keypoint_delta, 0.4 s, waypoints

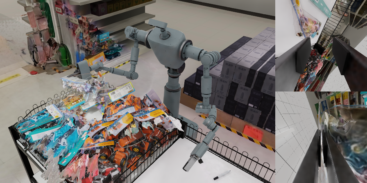R -508 928 1549, -65 -7 -76, 18 95 -24, 2. L 291 1197 934, -64 50 -59, -1 -77 -64, 40. Camera 1458, 0 56 83, 100 0 0

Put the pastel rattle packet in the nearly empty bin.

R552441435497492507494483508 L500504501499500500499500500
